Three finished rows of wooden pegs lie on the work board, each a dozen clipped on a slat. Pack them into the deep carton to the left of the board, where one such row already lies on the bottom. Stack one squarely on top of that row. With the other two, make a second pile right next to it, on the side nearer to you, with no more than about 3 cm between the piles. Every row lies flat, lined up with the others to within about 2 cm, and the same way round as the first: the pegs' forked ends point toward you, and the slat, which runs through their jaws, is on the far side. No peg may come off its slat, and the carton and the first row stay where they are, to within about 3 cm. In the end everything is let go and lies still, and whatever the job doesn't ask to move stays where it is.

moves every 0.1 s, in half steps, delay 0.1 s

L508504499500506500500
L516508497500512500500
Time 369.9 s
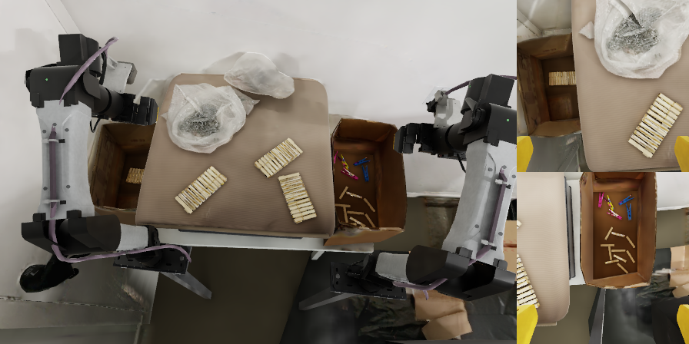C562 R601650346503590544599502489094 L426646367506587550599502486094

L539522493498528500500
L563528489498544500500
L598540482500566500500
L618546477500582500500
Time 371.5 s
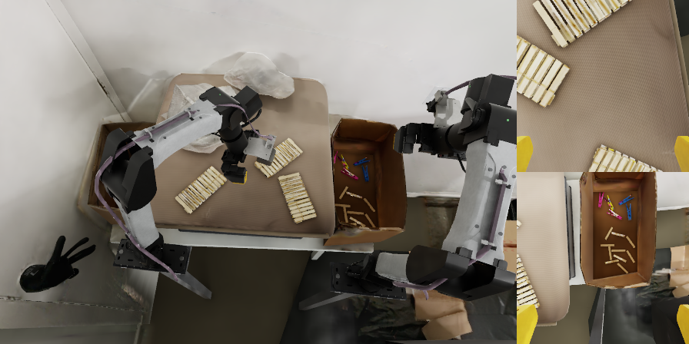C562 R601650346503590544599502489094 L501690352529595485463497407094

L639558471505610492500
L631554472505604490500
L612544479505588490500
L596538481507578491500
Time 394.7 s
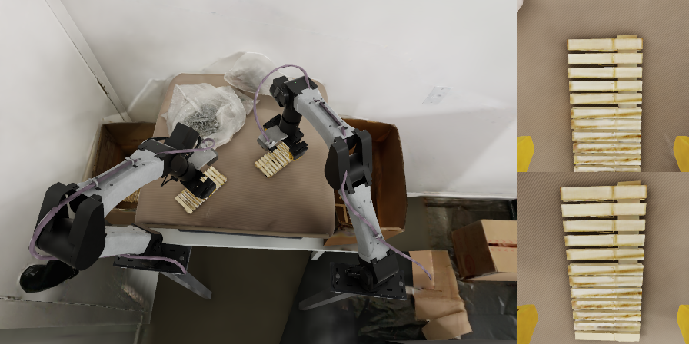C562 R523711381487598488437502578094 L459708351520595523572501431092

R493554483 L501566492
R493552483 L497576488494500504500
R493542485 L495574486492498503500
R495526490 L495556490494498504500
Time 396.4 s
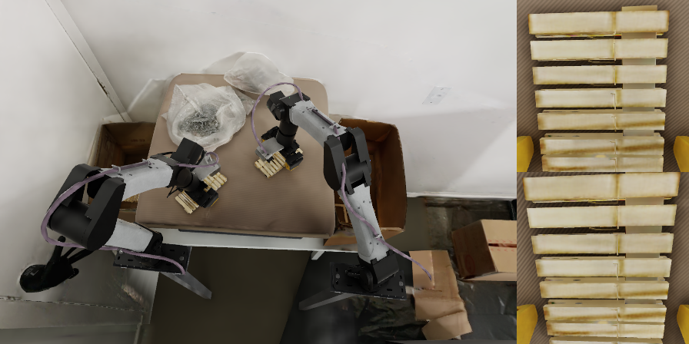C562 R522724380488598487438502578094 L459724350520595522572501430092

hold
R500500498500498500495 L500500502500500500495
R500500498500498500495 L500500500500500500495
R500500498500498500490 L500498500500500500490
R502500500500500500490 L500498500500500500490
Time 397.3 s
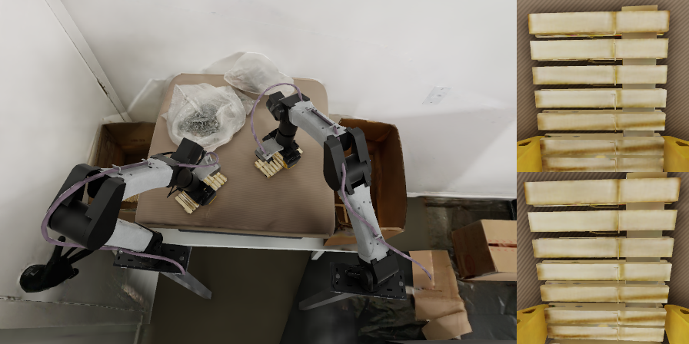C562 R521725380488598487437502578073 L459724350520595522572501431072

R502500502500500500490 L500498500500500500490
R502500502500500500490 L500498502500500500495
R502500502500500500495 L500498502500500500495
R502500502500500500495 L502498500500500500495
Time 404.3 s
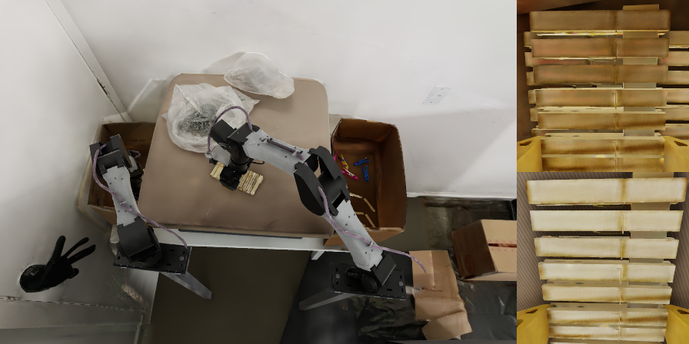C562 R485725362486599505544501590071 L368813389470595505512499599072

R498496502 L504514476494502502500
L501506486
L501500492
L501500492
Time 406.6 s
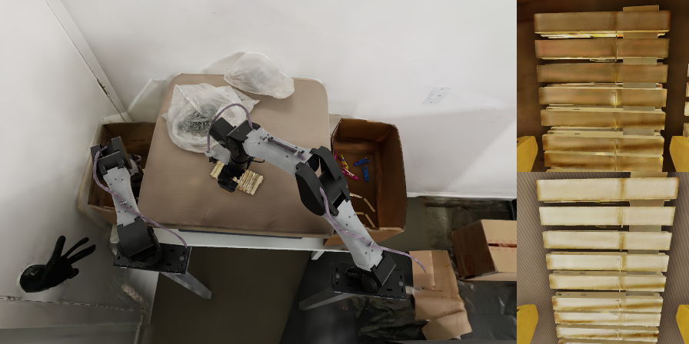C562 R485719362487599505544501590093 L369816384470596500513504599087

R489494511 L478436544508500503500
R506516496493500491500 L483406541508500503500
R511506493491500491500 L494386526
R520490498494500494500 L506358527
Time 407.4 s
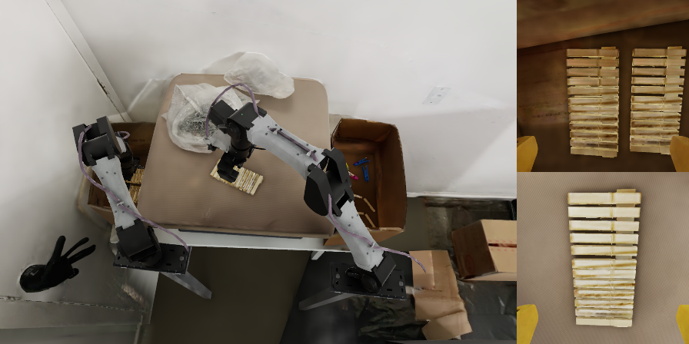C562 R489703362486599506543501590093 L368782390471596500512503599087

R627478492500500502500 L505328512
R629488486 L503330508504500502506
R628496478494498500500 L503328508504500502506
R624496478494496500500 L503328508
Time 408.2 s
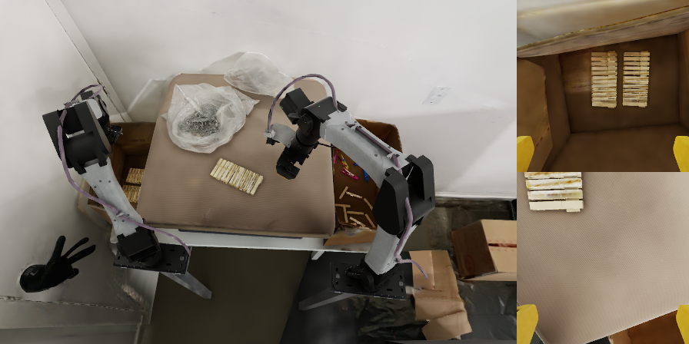C562 R531690359485598511547498588093 L370728389472596498512506599092

R621498471492492501500 L582346506512508505500
R617500471492492503500 L615382491510510505500
R615500471492492503500 L634412480508510503500
R602502474492490503500 L649450466504510502500
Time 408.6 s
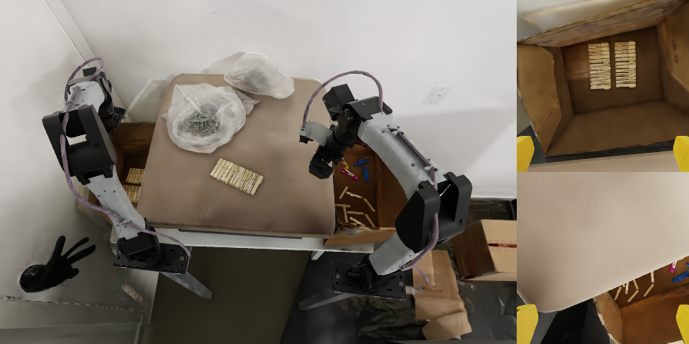C562 R552684357484598512548497588093 L385705389470595503518502598092

R590504475492490503500 L654474456502510500500
R570510477492490503500 L656486452500508500500
R556514480490490505500 L654486450500506500500
R535518483490492505500 L652486452502504500500
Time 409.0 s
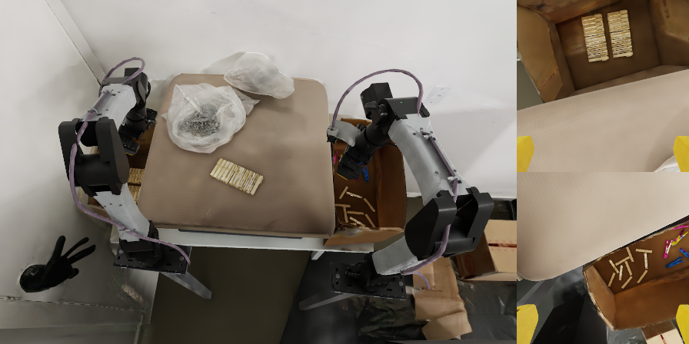C562 R568681355484598512548497588093 L412700384471595506528502596092

R523518486492492505500 L650488450504502500500
R509518491492494505500 L648488449504502500500
R503518490492496505500 L648488449504502500500
R499520492492498505500 L648488451504502500500
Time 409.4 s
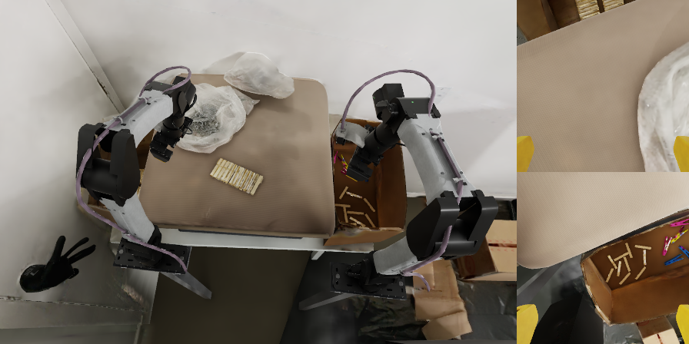C562 R572680354484598511545497589093 L439699376471595509537503593092

R499520492492500505500 L650486458504502500500
R499520492492500505500 L651488468506500498500
R499520492492502505500 L649498466504500500500
R499520492492502505500 L631510468502500500500
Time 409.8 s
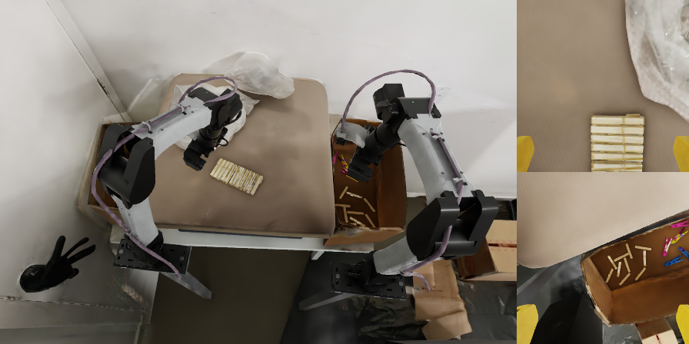C562 R572681353483598511544498590093 L465697368471595512544502590092

R498516496494500504500 L615520471502498498500
R498512498 L574538480
R498510500 L543552485
R500510500 L521552492
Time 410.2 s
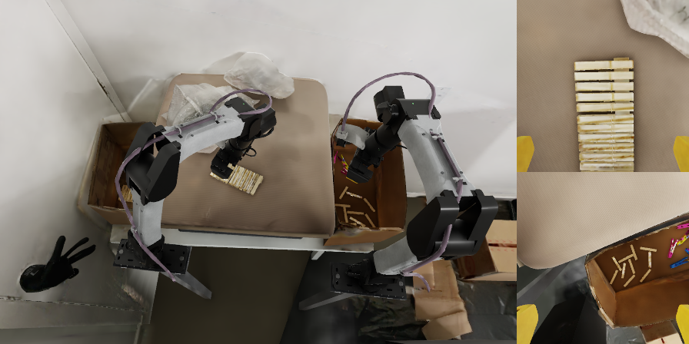C562 R572682352481598509544500590093 L482700365472595514546500589092

R500508500 L507550489494498502500
R500506500 L499538484492500503500
L499526484492502503500
L501518484492502503500
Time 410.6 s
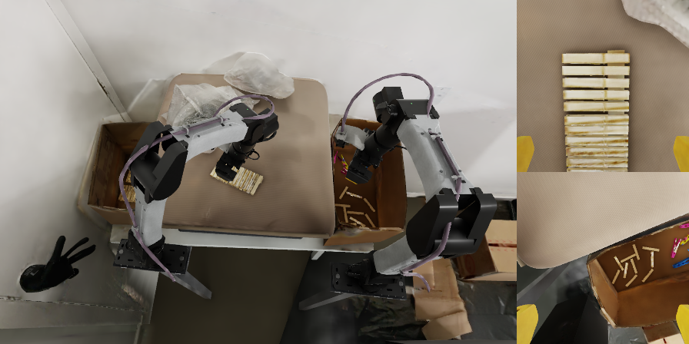C562 R572683352481598507544502590093 L484705365472595515544499590092

L501518486494502504500
L503518486494502504500
L501518486494502504500
L501514488494500502500
L501508492
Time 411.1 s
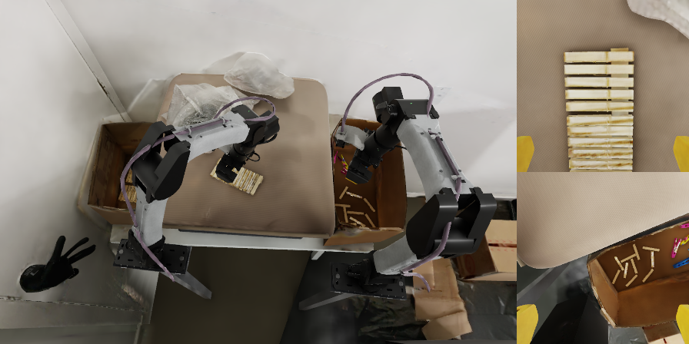C562 R572683352481598507544502590093 L484706364471595514545500590092

L502504494
L502502496
hold
hold
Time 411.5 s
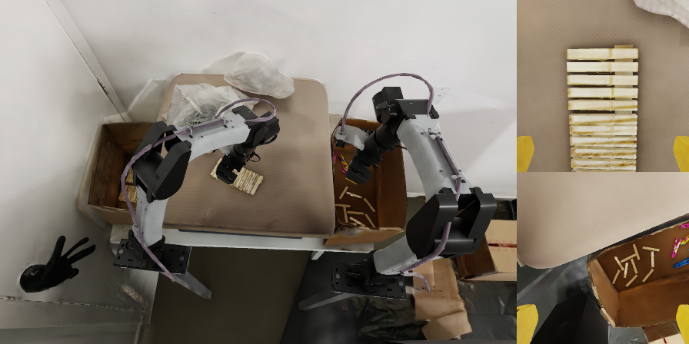C562 R572683352481598507544502590093 L484707364471595513544501590092

hold
hold
L502510498
L504520496
L505546492
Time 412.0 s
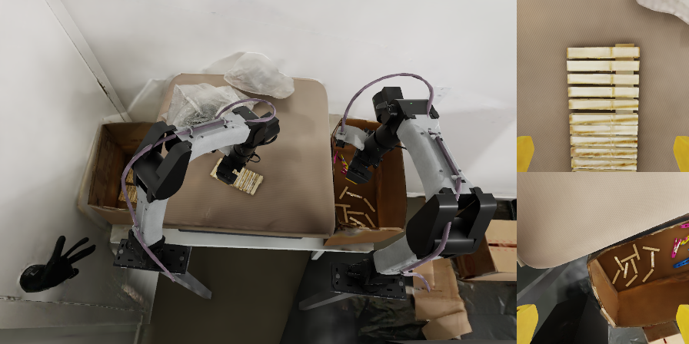C562 R572683352481598507544502590093 L484708363472595512544501590092

L507566489500502502500
L503572490
L499566492
L496546500
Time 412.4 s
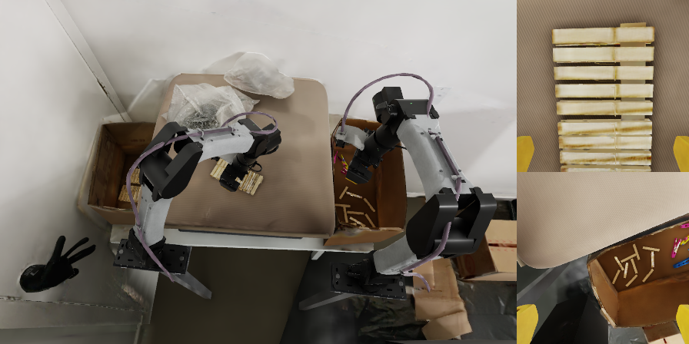C562 R572683352481598507544502590093 L486719362472595513545501589092

L498530500
L498514502
L498504502
hold
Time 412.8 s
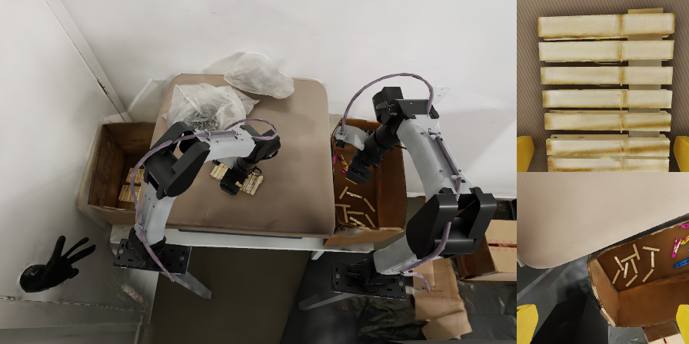C562 R572683352481598507544502590093 L485724362471595512545502589092

hold
L500500502500500500495
L500500502500500500495
L498500502500500500490
L500500502500500500490
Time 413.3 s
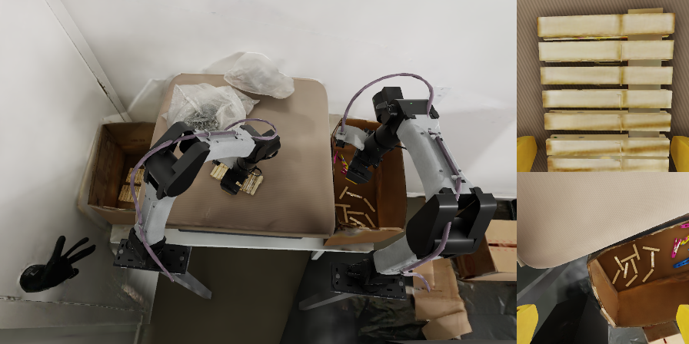C562 R572683352481598507544502590093 L485724362471595512545502589086

L498500502500500500490
L498500502500500500490
L498500502500500500490
L498500502500500500490
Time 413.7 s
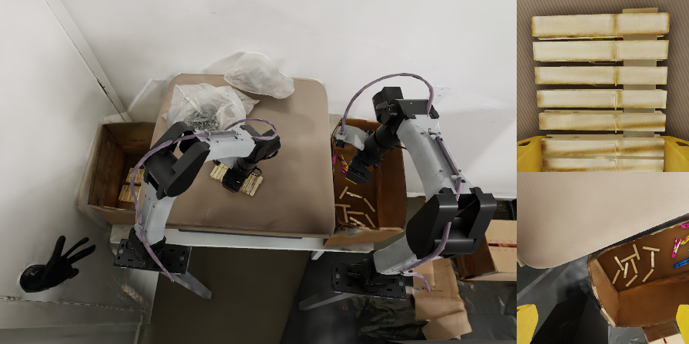C562 R572683352481598507544502590093 L485724362471595513545502589072

L500500500500500500490
L500500500500500500495
L500500500500500500495
L508484507500500500495
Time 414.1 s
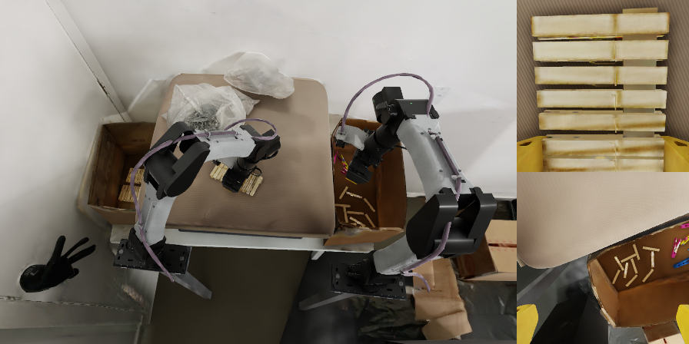C562 R572683352481598507544502590093 L485724362471595513545502589071

L515468513500500500505
L519462516
L521460520504500494500
L515454513504500496500
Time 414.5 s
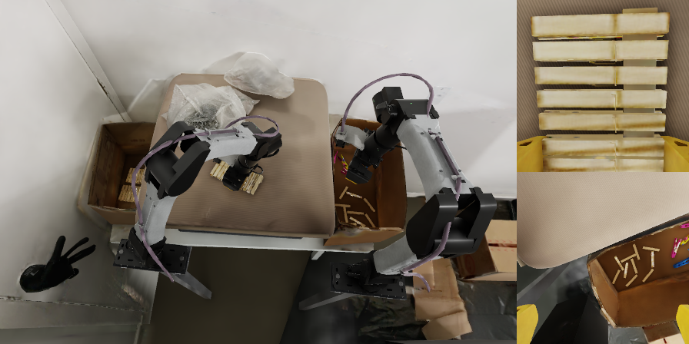C562 R572683352481598507544502590093 L486722362470595511545503589071

L513444511
L515446513504500494500
L517450515507500492500
L515458513507500492500
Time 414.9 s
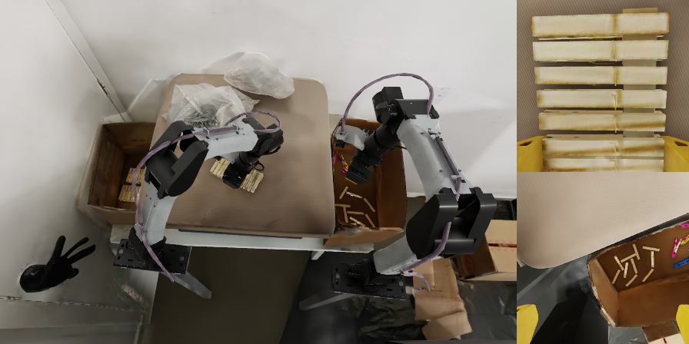C562 R572683352481598507544502590093 L486718362468594510545506589071

L515462511507500491500
L515466511507500491500
L513466511507500491500
L513466511509500493500
L513466511509500493500
L513466511507500492500
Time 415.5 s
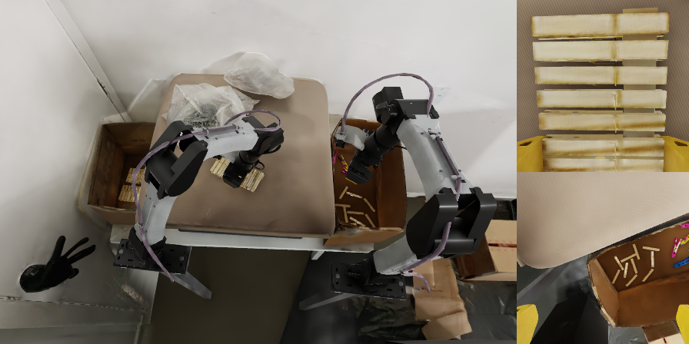C562 R572683352481598507544502590093 L487717362469594510545505589071

L507474509506500494500
L504488504
hold
hold
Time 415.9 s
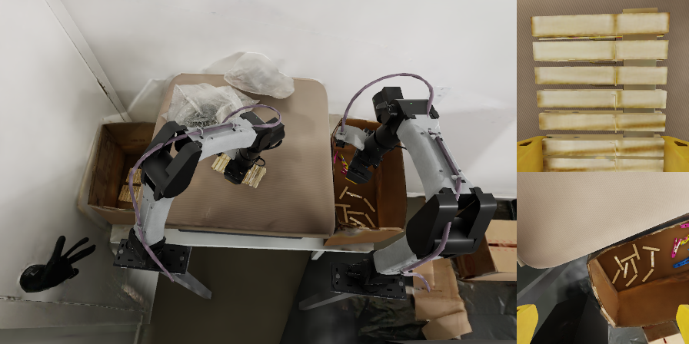C562 R572683352481598507544502590093 L488713364472595513545501589071

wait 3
L496490502
L494478504
L469452516500498500500
L450432528502496498500
L406432551504492496500
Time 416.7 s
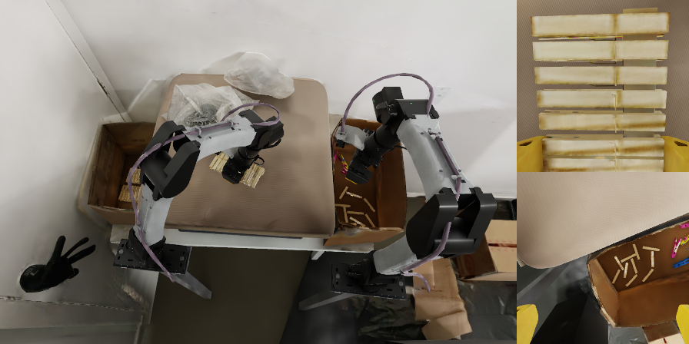C562 R572683352481598507544502590093 L485709364470595511544503590071

L379444565504492498500
L354464565500494502500
L345482558496496506500
L345492554493498508500
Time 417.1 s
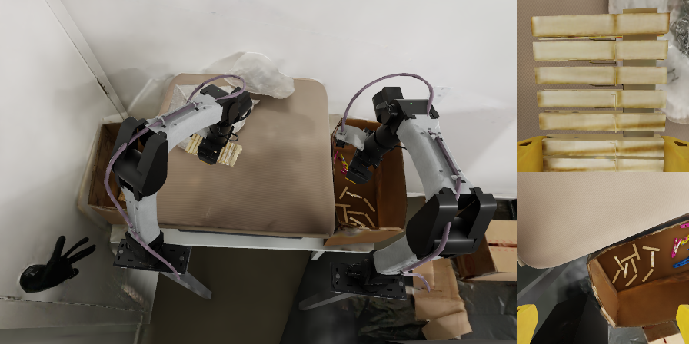C562 R572683352481598507544502590093 L465699375473596511534498594071

L347494556496500506500
L349498556496500506500
L349498558496500504500
L350498564496500504500
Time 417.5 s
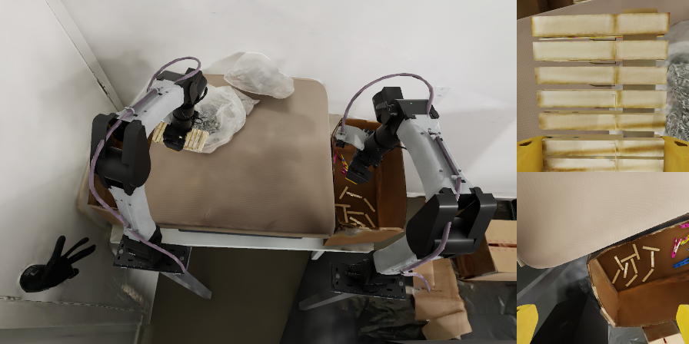C562 R572683352481598507544502590093 L439697385471595507525500597071

L354504573498500504500
L354522571494500504500
L354530567492500503500
L356538569492500501500
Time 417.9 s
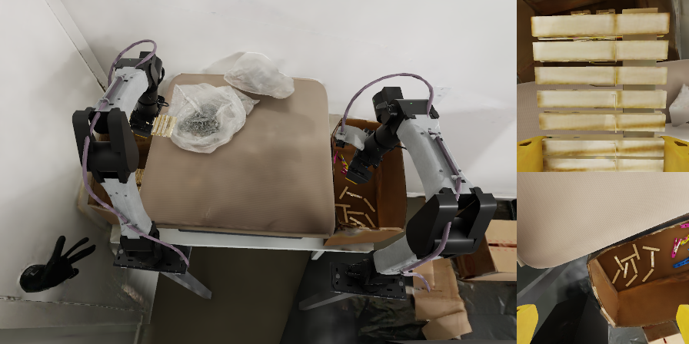C562 R572683352481598507544502590093 L413695396470595507518498598071

L356546567492500499500
L371580556492500499500
L384610547492500497500
L415644531492502495500
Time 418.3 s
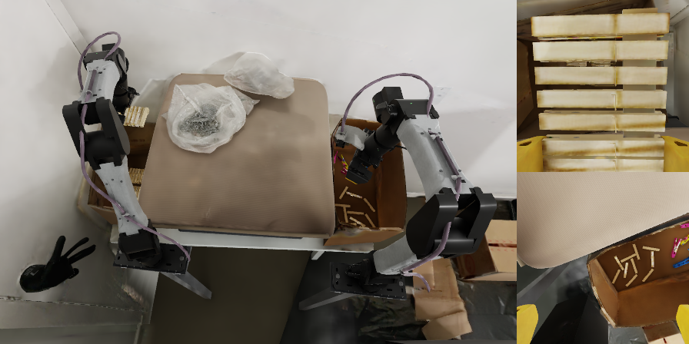C562 R572683352481598507544502590093 L388701407468595505511498599071

L438664523494504496500
L465678505492506493500
L485694485489506493500
L496706470487506491500
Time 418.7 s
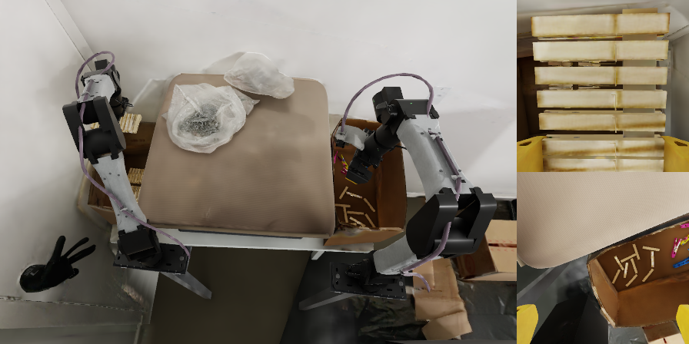C562 R572683352481598507544502590093 L375723414466594509510494599071

L499708466487504491500
L499706464487504491500
L499704462487504491500
L499704460487504491500
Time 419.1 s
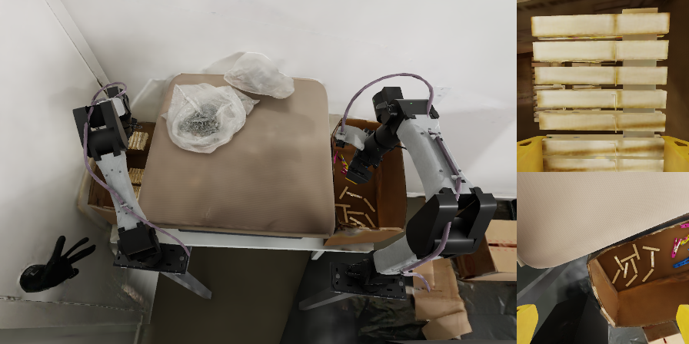C562 R572683352481598507544502590093 L373751414466594510511494599071

L499702460489504491500
L496694470492504493500
L493684481498504494500
L495670486
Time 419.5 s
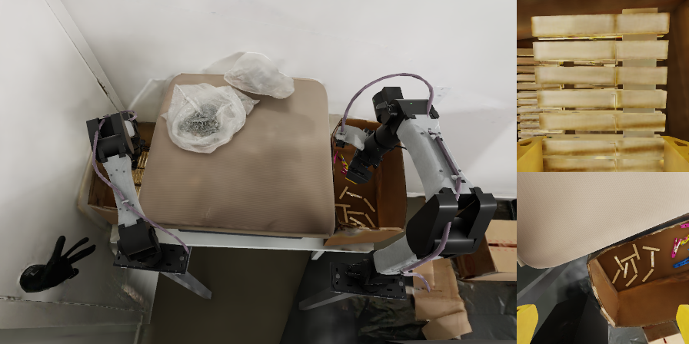C562 R572683352481598507544502590093 L372782410468595507511497599071

L497662484498502496500
L501636482496502496500
L503614482496502496500
L505582482496504496500
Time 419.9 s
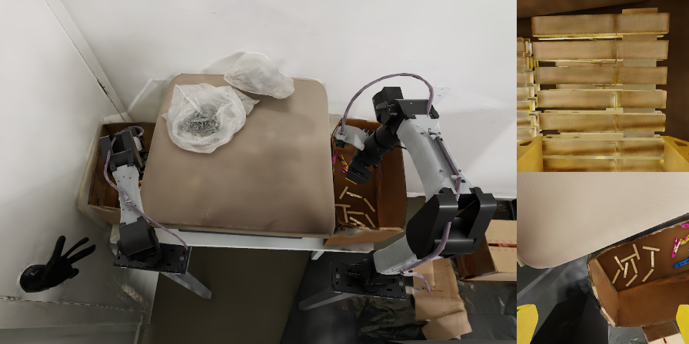C562 R572683352481598507544502590093 L371805410468595508511496599071

L505562484
L506544480496502496500
L506536478496502496500
L508532475494502496500
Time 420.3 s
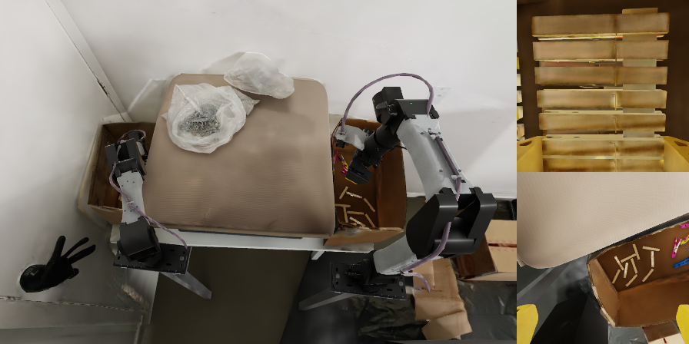C562 R572683352481598507544502590093 L370810411468594509511495599071

L508532475494502496500
L508532475494502496500
L508532473494502494500
L510530475494502494500
L507518485
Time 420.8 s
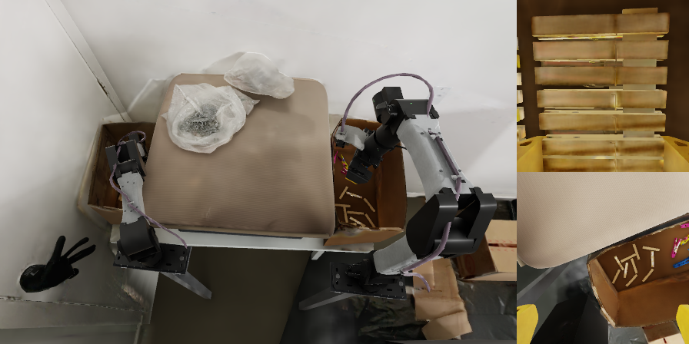C562 R572683352481598507544502590093 L371813409469595508512496599071

L504506494
L502498504
L500496506
L500496504
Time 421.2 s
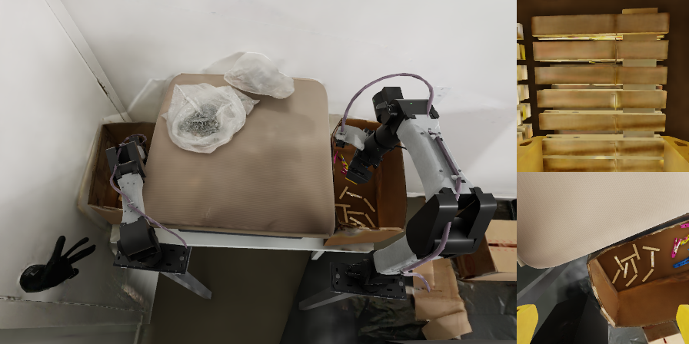C562 R572683352481598507544502590093 L371815407471595506512497599071

L498496506
L498496504
L498496504
L500496504
L500496504
L498496504
L500496504
L500498504502500502514
L498496504502500502513
L500498502500500502508
hold
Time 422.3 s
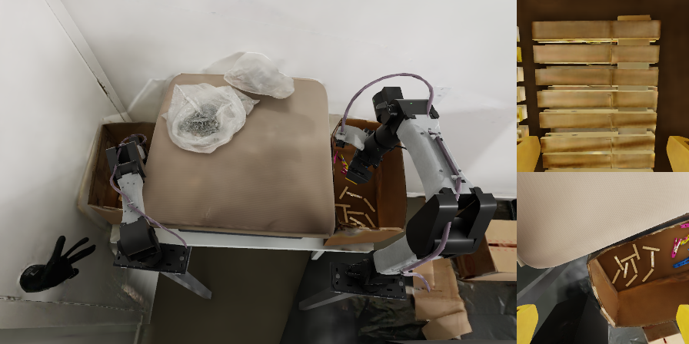C562 R572683352481598507544502590093 L371815408470595507512496599083

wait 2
L491476513500500500505
L486456531500500500505
L485444537
L483440543508500505500
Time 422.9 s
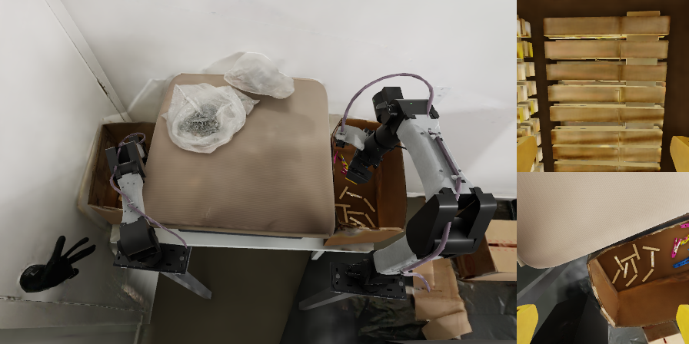C562 R572683352481598507544502590093 L371813408472596504512500599088

L490424523
L495404512
L495370512
L493344515
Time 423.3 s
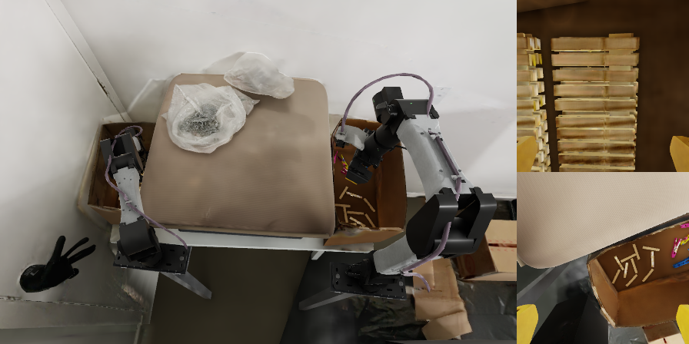C562 R572683352481598507544502590093 L371802409472596504512500599088

L493330515504500504500
L493328511
L496334502
L498342494
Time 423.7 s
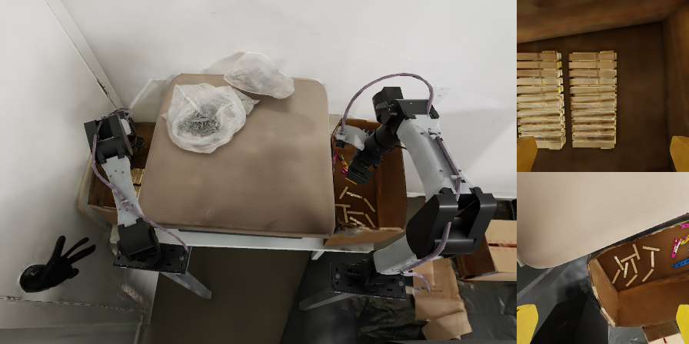C562 R572683352481598507544502590093 L370775411471596506512498599088

L501344492498500502505
L500342494498500504505
L498340496
L496340498
